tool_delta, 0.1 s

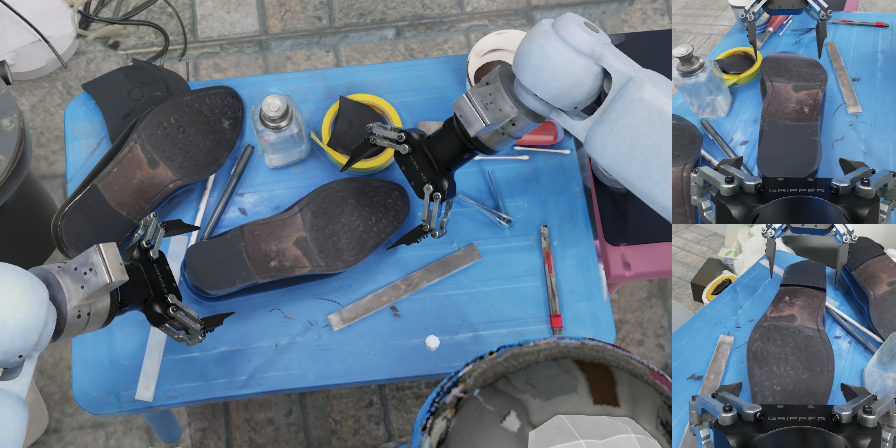R 32 1156 410, -66 69 -28, -50 -14 85, 103. L -134 1147 337, 60 72 35, 39 12 -91, 103. Camera 1202, 0 95 32, 100 0 0

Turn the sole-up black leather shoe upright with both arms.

R499500507499500501460 L500499507500500500460
